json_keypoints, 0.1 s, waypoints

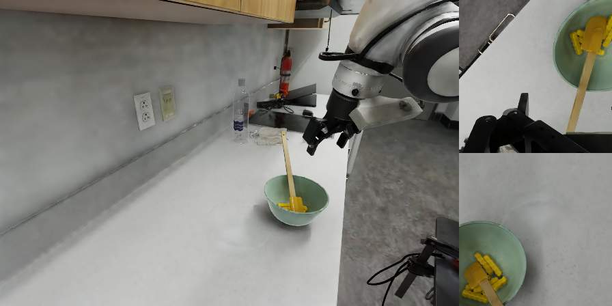R 498 -7 199, 21 -18 -96, 50 86 -6, 87. Camera 362 540 456, 56 -68 -47, -77 -64 1
{"arm": {"points": [473.7, 14.6, 314.8, 471.4, -53.5, 202.5, 525.1, 38.9, 196.4]}}

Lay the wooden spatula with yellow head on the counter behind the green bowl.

{"arm": {"points": [511.0, 17.9, 292.1, 507.2, -53.0, 181.5, 573.8, 30.7, 177.4]}}
